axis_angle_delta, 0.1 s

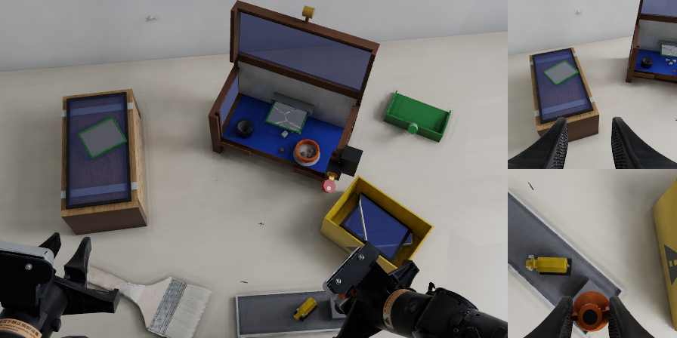R 196 -136 94, 39 30 -87, 60 -80 0, 26. L 258 227 281, 85 -23 -47, -28 -96 -3, 32. Camera 4 33 950, 44 -6 -89, -13 -99 0

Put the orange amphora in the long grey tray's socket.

right position: -0.1 -0.1 -1.8; rotation: 1.00 -0.01 0.02 1.0; gripper: 2.1
left gripper: 3.3
